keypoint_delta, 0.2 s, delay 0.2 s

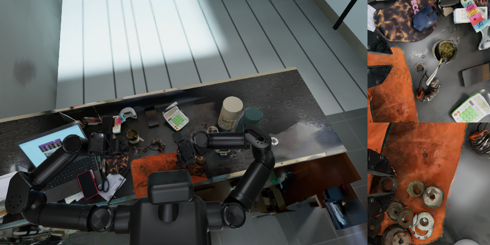R 10 1227 397, -1 100 -1, 92 1 40, 28. L -297 1071 429, 17 95 25, 99 -17 -2, 18. Camera 1276, 0 87 48, 100 0 0

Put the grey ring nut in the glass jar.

R502493500509500503494500497 L500500500496501500505499500
